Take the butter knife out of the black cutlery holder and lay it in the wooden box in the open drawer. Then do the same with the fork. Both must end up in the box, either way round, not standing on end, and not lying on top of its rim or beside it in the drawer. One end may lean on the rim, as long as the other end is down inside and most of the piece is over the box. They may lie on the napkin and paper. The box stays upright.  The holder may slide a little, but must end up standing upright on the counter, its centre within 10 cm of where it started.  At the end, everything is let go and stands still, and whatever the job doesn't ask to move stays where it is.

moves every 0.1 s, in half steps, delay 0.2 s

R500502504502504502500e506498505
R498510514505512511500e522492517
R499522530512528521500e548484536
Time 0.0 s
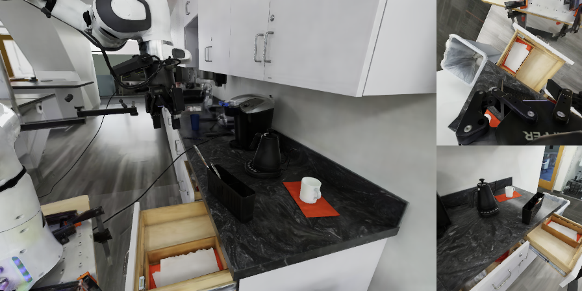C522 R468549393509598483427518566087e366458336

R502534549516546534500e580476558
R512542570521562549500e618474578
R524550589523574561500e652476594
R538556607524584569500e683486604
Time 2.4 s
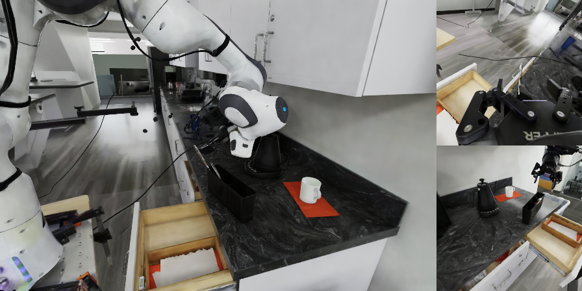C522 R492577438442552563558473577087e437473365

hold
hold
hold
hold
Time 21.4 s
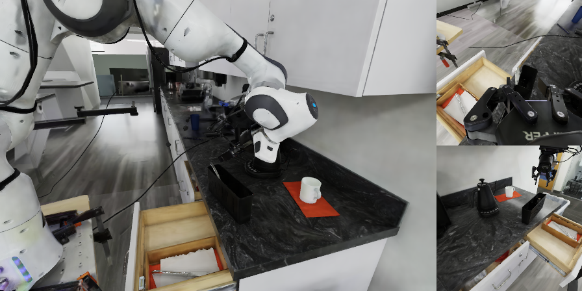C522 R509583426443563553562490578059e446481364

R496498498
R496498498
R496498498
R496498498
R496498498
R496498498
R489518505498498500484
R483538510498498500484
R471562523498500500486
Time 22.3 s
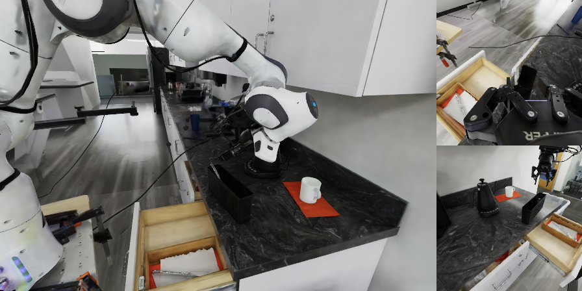C522 R509582426443563553562490578057e446481364

R464582532
R468588537
R463590544
R460586546
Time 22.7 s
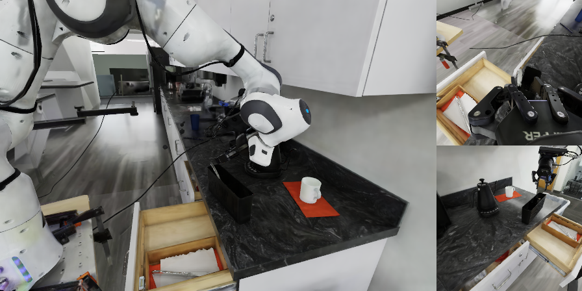C522 R504589429442562552562493578043e446482366

R465574542503500494500
R472562535503500494500
R483546524503500492500
R492536515503500492500
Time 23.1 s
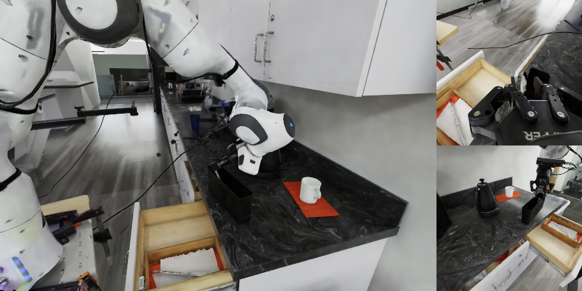C522 R497599436441562552562493578043e447484369

R501526510503500492500
R505522507501500494500
R506520505501500494460
R506520505501500494460
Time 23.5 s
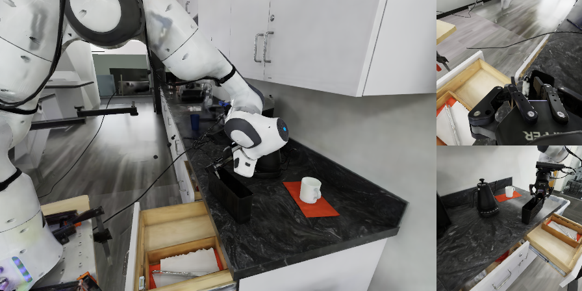C522 R496601437441562552562493578043e447484370

R506520505501500494460
R506520505501500494469
R506518505503500494478
R504514504502500496487
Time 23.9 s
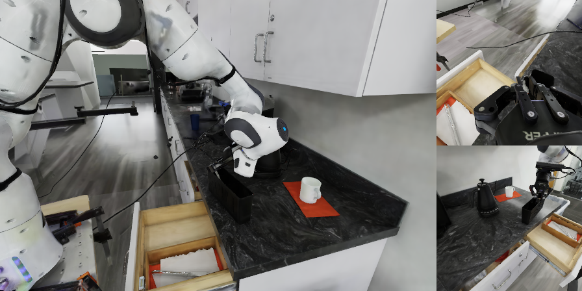C522 R496601437442563552562492578012e447484370

R502514502500500496488
R502514500500500498488
R502514500
R502514500
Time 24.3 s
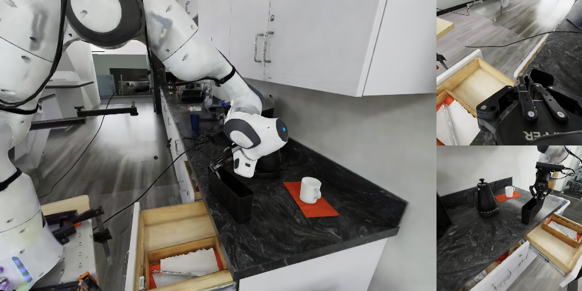C522 R496601438443563553562491578012e446483370

R502514500
R502514500
R498502500
R496490500
R490460499
R484430498
R474392495
R467358492
R459340487
R452336482
R450362480495502506490
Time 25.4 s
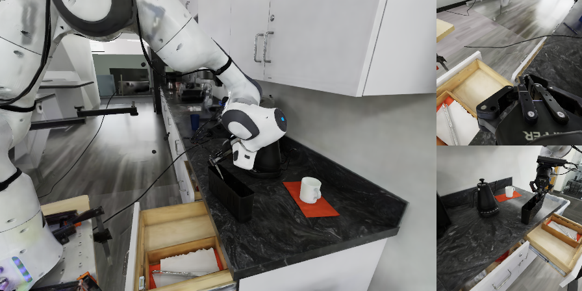C522 R496590439444564553561488578012e441478368

R450388476495502506490
R458426477495500507490
R466452478495500507490
R472468481495500509490
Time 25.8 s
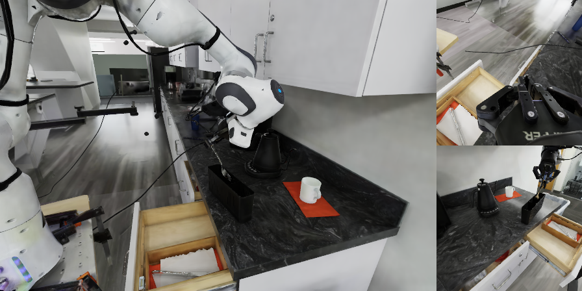C522 R492575438446564554562487578012e433471366

R478474483495500509490
R480472484495500507490
R484470484495500507490
R486470484495500506490
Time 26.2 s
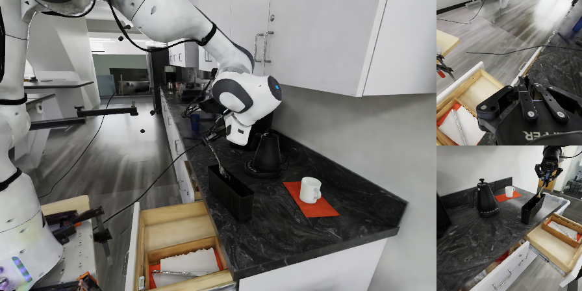C522 R490575438445564554562488578012e431469365

R490478485
R493488487
R497498492
R498504498
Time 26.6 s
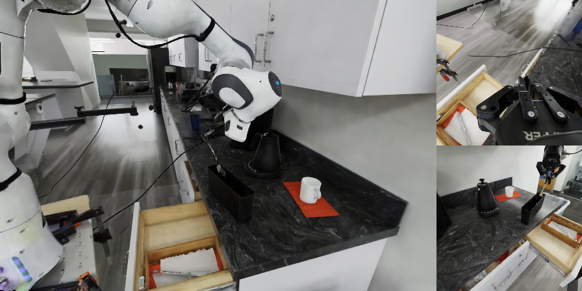C522 R489571436444563553563491577012e430468364

R500506500
R502506502
R504504502
R504504502
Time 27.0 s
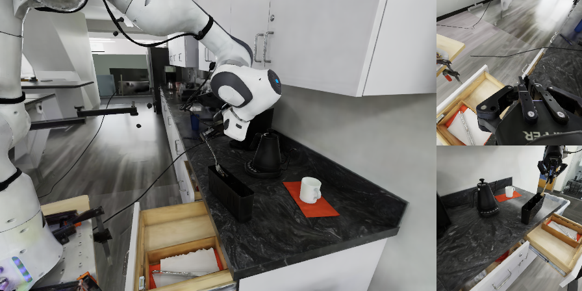C522 R488571436443564553562491578012e429467364

R506502503
R506502503
R506502503
R506502503
R506502503
R486504480499490494490
R467506458497482488490
R451512438496476483490
R436512426496474481490
R429512417496474479490
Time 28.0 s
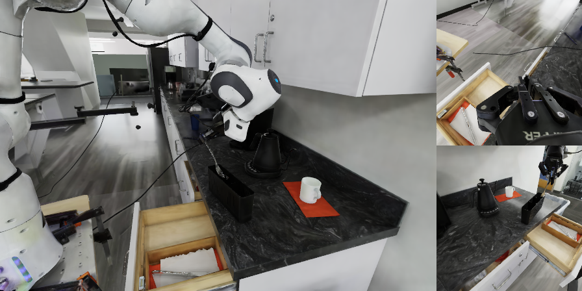C522 R487573432442567547557491582012e428466363

R441508433498480482490
R443516433499480478490
R446524429497478475490
R440534423497476475490
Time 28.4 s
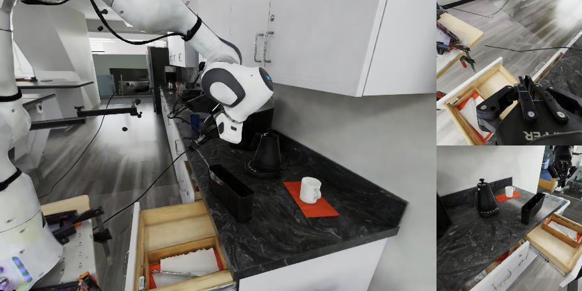C522 R479575422441571538545490589012e423463361

R449528436498480480490
R449532436499480478490
R451536434499478476490
R448544426497474473490
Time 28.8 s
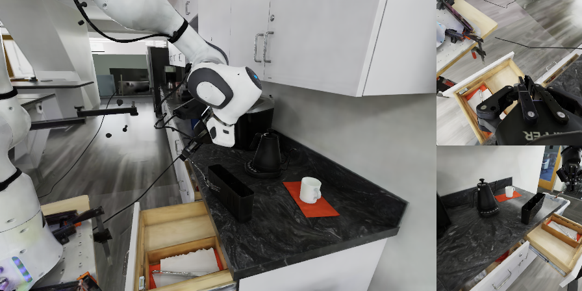C522 R473580412443577530534490593012e417460359

R455534440499478478490
R455538440499478478490
R457544439497476477490
R453552434497474475490
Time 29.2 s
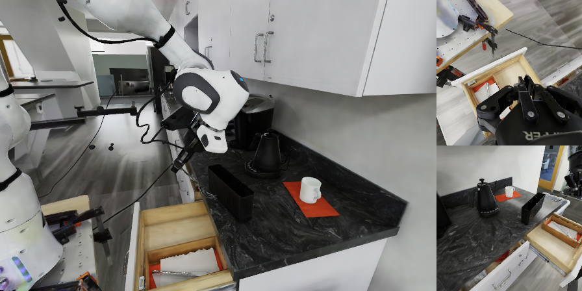C522 R467586403447582521523490597012e412458358

R460544447498478480490
R460548449499476478490
R464554449497474475490
R462562445497472475490
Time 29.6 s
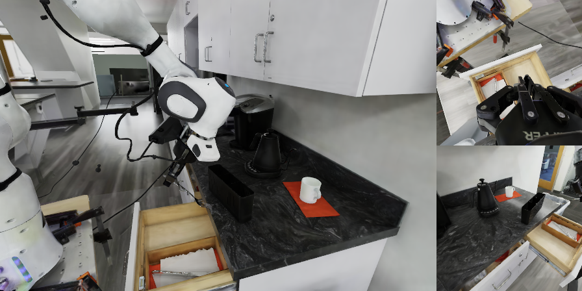C522 R462594394452586513511491599012e409457357

R465550458498476480490
R468556460498476480490
R474562463497474477490
R474574461497472475490
